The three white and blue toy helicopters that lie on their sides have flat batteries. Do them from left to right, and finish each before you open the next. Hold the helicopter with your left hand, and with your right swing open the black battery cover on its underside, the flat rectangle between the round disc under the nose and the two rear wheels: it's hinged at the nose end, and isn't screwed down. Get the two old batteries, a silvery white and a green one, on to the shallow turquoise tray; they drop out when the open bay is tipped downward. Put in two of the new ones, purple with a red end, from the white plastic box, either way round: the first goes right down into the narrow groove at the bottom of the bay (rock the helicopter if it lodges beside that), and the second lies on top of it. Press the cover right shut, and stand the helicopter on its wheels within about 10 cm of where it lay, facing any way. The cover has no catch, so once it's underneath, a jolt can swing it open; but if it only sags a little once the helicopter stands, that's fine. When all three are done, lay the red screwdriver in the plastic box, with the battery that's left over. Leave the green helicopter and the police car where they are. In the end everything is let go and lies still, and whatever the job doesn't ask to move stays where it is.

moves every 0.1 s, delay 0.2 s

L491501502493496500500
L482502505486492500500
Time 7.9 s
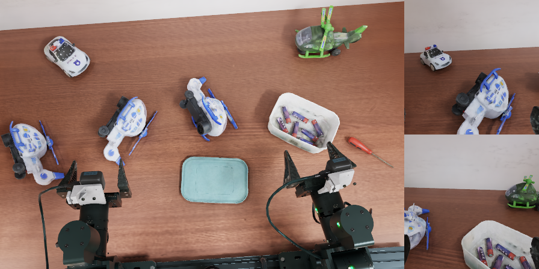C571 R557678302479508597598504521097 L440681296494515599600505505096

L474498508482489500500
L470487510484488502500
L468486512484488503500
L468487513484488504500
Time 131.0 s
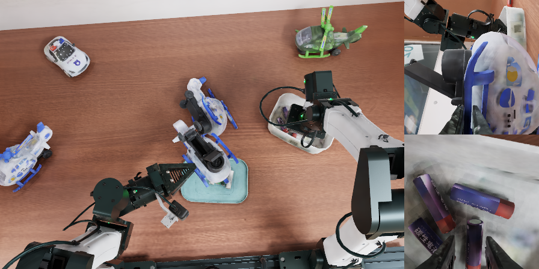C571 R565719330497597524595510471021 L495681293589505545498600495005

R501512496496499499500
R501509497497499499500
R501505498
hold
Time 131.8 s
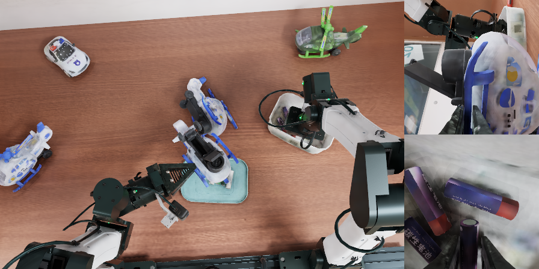C571 R565722329497598521596509472015 L495681293589505545498600495005

R501501500499500500494
R501500500500501500494
R501500500500501500495
R500500500500501500506
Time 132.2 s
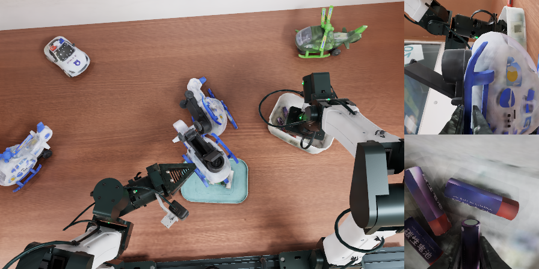C571 R565722329497598521596509472013 L495681293589505545498600495005

R501485507502500500500
R502471514504501500500
R502457518504500500500
R500446523507499500500
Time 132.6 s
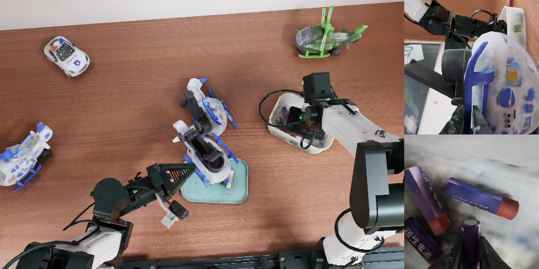C571 R565721328497598517596508472013 L495681293589505545498600495005

R490441519508495501500
R480439514509491501500
R464440508510485500500
R449441503510480500500
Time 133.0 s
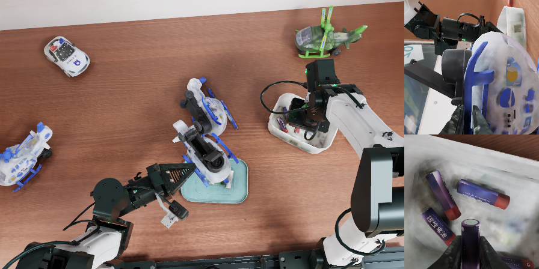C571 R562708330497599517597507476013 L495682293589505545498600495005

R443442499510478500500
R443442499510478501500
R444442498511478501500
R443442497511478501500
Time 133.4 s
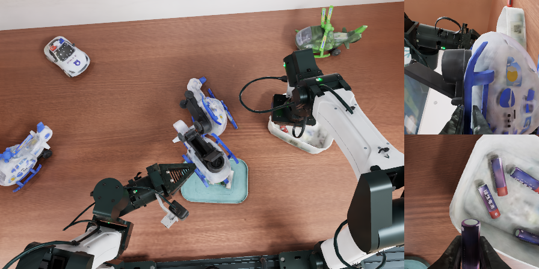C571 R546697328493598518600507498013 L495682293589505545498600495005

R442442494511477502500
R442442493512477502500
R450450492511480502500
R457457491510483502500
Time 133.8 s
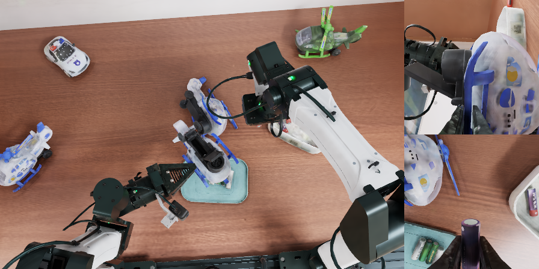C571 R524683324486597521596508527013 L495682293589505545498600495005

R463464491509485501500
R475472496507490500500
R475477491506490500500
R473482486505489499500
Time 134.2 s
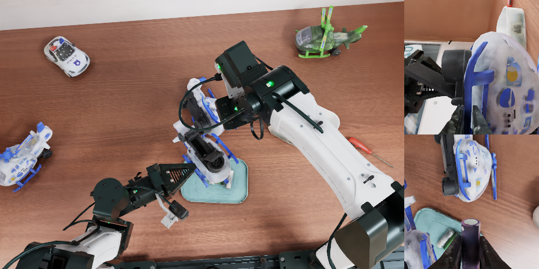C571 R513674321481595524591507542013 L495682293589505545498600495005

R467482480505486499500
R475483487505490500500
R481487488505492500500
R484490487505493500500
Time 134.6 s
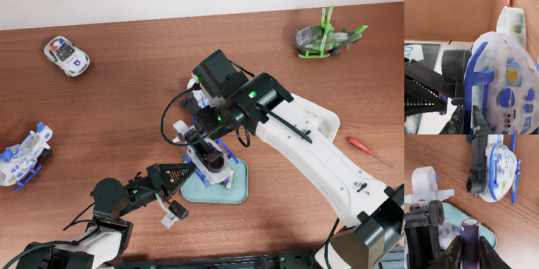C571 R504672314479595523584505553013 L495682293589505545498600495005

R483491484504493500500
R486492485504494500500
R491492490504496500500
R494496493504497501500
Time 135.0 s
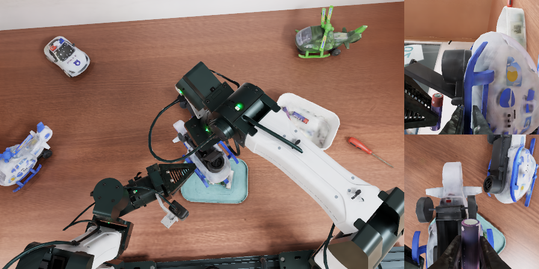C571 R499672310478595523580504559013 L495682293589505545498600495005

R497498495503498501500
R499500494503499500500
R498497495503499501500
R498497494503498501500
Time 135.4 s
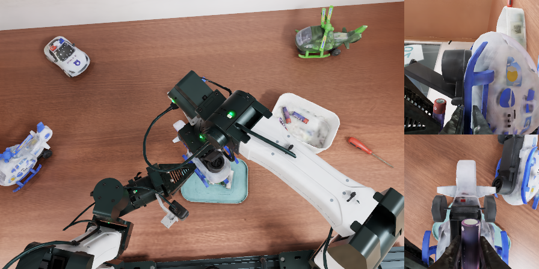C571 R497674308478595523579504561013 L495682293589505545498600495005

R499496495503499501500
R499495495503499501500
R500492497504499502500
R501490498504500502500
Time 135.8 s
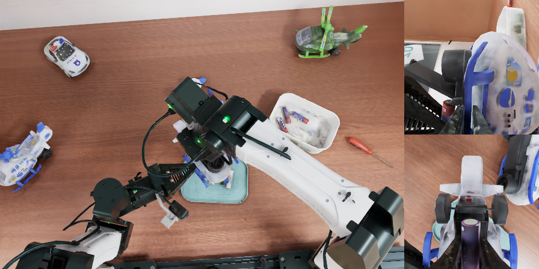C571 R496677307478595522578503563013 L495682293589505545498600495005

R502489498504500502500
R502487499504500502500
R501486499504500502500
R501485499504500502500
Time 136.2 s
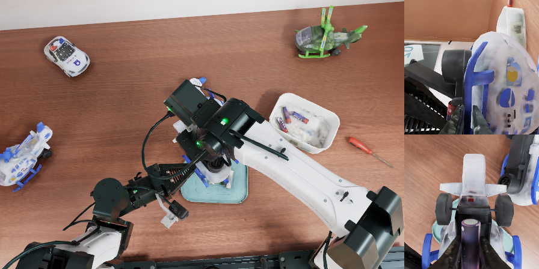C571 R496678307479595522578503563013 L495682293589505545498600495005

R501487499503500502500
R501491499
R500496500
hold
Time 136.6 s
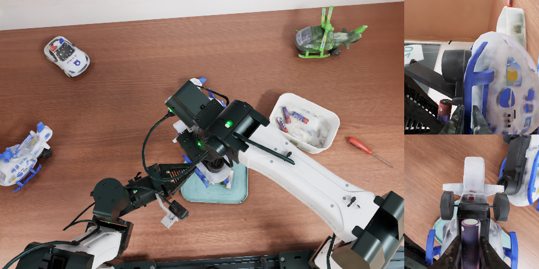C571 R496675306477594525577502563013 L495682293589505545498600495005

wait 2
R500505501498501500500
R501509501497501500500
R501510501497501500500
R500513500497501500500
R500515500497501500500
R501514499497501500500
R502512499497501500500
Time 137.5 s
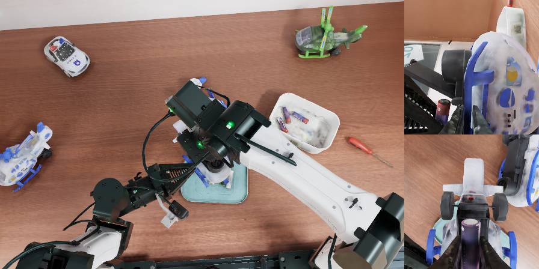C571 R496676306477594525577502563013 L495682293589505545498600495005

R504509498
R505507497
R505505496
R505502496
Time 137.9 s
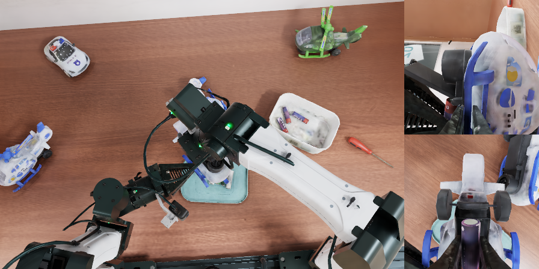C571 R497678306478595524577502563013 L495682293589505545498600495005

R503501497
R502502498
R501503499
R502504499
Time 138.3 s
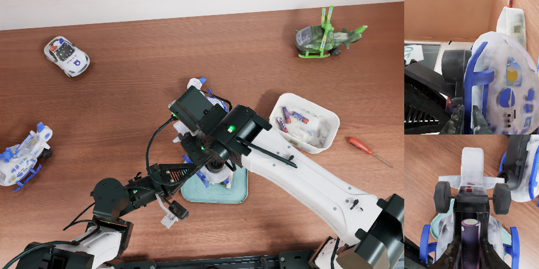C571 R498678305478594524577502563013 L495682293589505545498600495005

R502503499
R502503499
R501503499
R501502499
R501502500
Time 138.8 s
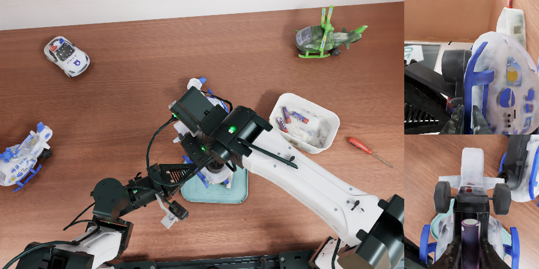C571 R498678305477594524578502563013 L495682293589505544498600495005

hold
hold
hold
hold
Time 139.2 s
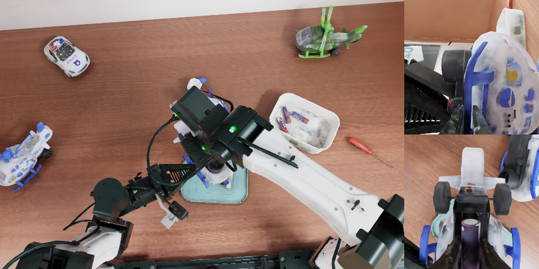C571 R498678305477594524578504563013 L495682293590505544498600495005

R500497500
R500493501
R496493504
R492492508
R491493509
R492498508
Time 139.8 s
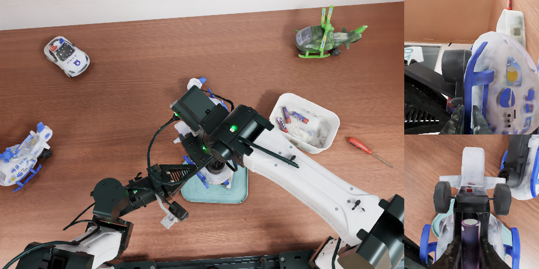C571 R498677305477595523578504562013 L495682293590505544498600495005

R494502506
R494503506
R494506506
R494508506
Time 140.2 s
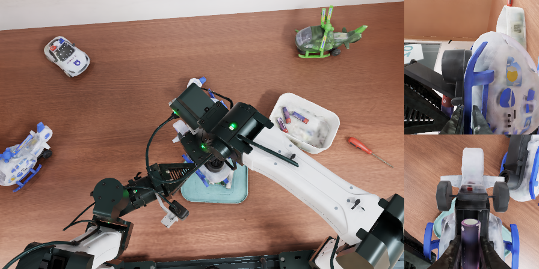C571 R497676305477595523578504563013 L495682293589505545498600495005

R495509504
R498510502
R501509500
R502507499
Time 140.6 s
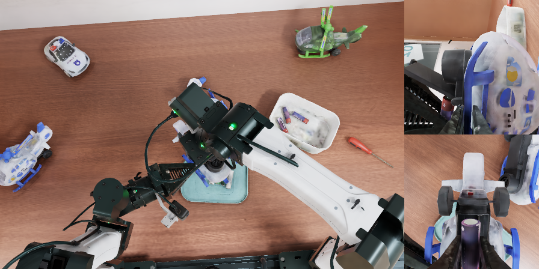C571 R497677306476594524578504562013 L495682293589505545498600495005

R502504499
R502501498
R502499499
hold
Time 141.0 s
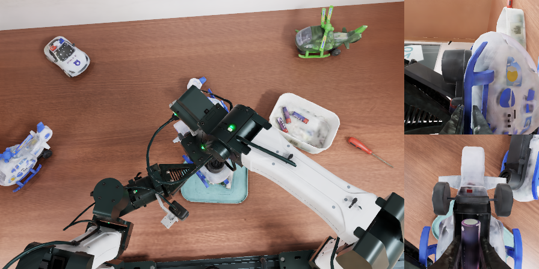C571 R498679305477595523578504562013 L495682293590505544498600495005

hold
hold
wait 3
R500499500501500500514
R500499500501500499510
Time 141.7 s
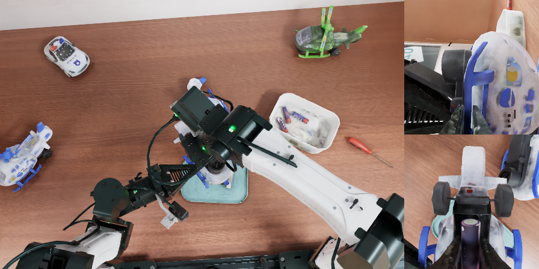C571 R498679305477595523578504562013 L495682293590505544498600495005

hold
hold
hold
hold
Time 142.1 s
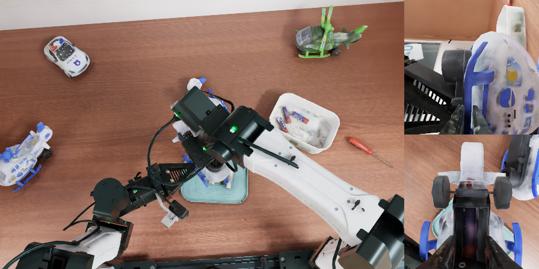C571 R498678304477595523578504562023 L495682294589505546498600494005

hold
hold
hold
hold
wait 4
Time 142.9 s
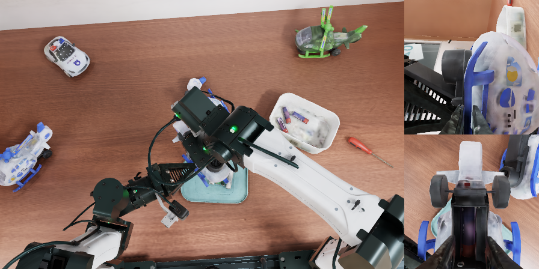C571 R498679305477595523578503562023 L495682293589505545498600494005

hold
hold
hold
hold
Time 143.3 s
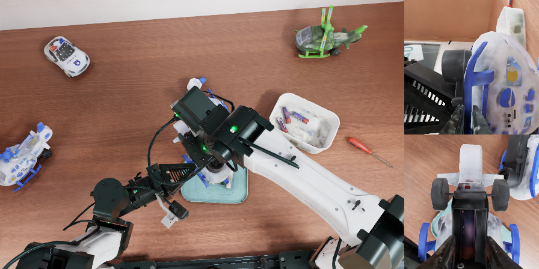C571 R498678305477594523578503562023 L495682293589505545498600494005

R500502500
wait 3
R504489503
R508477505
R512472518501498501500
R515475531502497501500
R515485529501497500500
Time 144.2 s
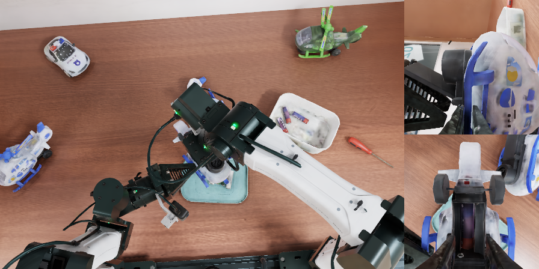C571 R501671308479595524579502561023 L495682293589505545498600494005

R519496526500494499500
R523501524499492499500
R528503526499492499500
R531509521499491499500
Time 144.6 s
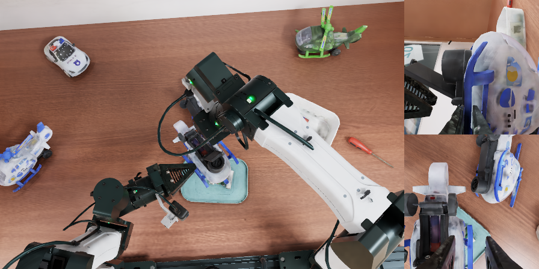C571 R509670318481595525579500562023 L495682293589505545498600494005

R532514515499490499500
R534519511499489499500
R536523507498489498500
R536522505498489499500
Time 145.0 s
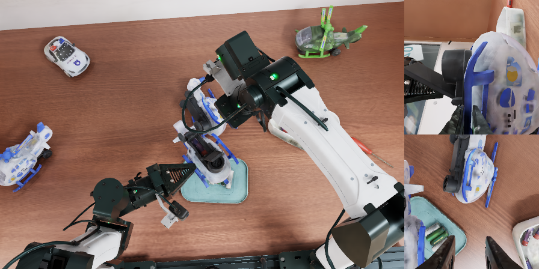C571 R518673324482596524576498565023 L495682293589505545498600494005

R536519504499490499500
R536519503500490500500
R536518503500490500500
R536517503500490500500
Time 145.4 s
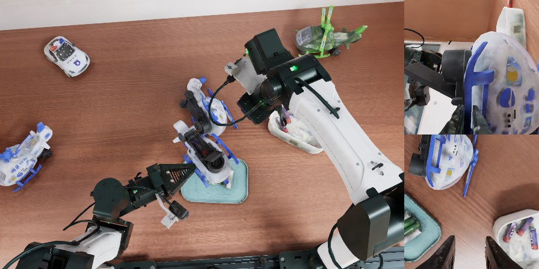C571 R531682328485597520573497569023 L495682293589505545498600494005

R535516503501490500500
R535519502500490500500
R535521500499490500500
R534523500499490500500
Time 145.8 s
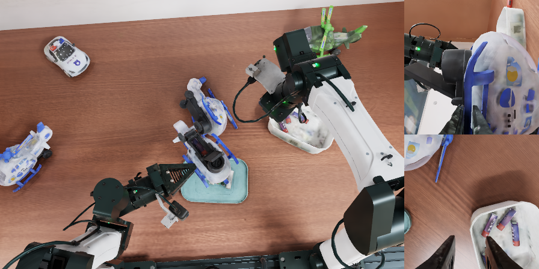C571 R544687332487597520569495572023 L495682293589505545498600494005

R534527500499490500500
R533531499498490499500
R533534498497491499500
R532535498497491500500
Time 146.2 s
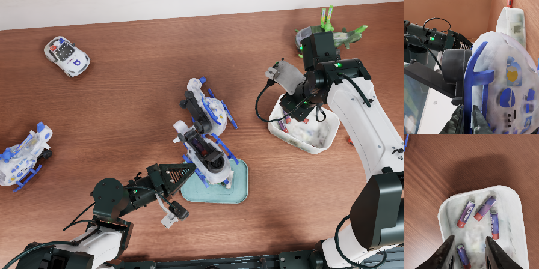C571 R557693334488597521565492575023 L495682293589505545498600494005

R527531497497492500500
R520531497497492501500
R513529497498493501500
R510528496498494502500
